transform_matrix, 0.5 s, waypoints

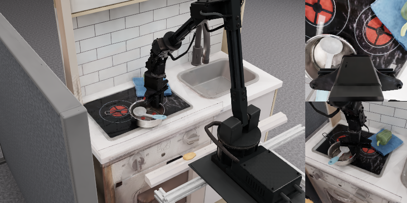R 281 40 32, 1 1 -100, 35 -94 -1, 7. Camera -462 528 651, 69 -44 -57, -54 -84 0
matrix: 0.937 0.348 0.014 0.281 0.348 -0.937 0.012 0.040 0.018 -0.006 -1.000 0.032; gripper: 0.007

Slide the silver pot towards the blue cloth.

matrix: 0.934 0.356 -0.003 0.281 0.356 -0.934 0.009 0.041 0.001 -0.009 -1.000 0.056; gripper: 0.000
